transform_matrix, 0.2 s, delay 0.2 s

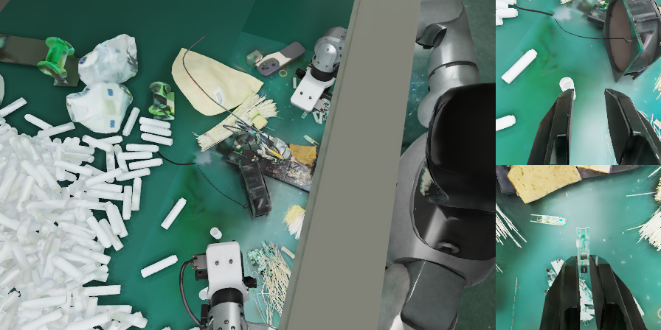R 219 -202 95, 1 24 -97, 97 -23 -5, 7. L 273 169 152, 35 -68 -65, -90 -44 -2, 24. Camera 224 182 705, 12 -30 -95, -93 -37 0
right matrix: 0.232 0.973 0.006 0.219 0.945 -0.227 0.236 -0.202 0.231 -0.049 -0.972 0.095; gripper: 0.007
left matrix: 0.267 -0.899 0.347 0.273 -0.590 -0.437 -0.679 0.169 0.762 -0.024 -0.647 0.152; gripper: 0.024

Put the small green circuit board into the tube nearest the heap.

right matrix: 0.012 0.998 0.067 0.212 0.784 -0.051 0.619 -0.102 0.621 0.045 -0.782 0.187; gripper: 0.000
left matrix: -0.023 -0.960 0.277 0.234 -0.529 -0.224 -0.819 0.112 0.848 -0.165 -0.503 0.221; gripper: 0.025
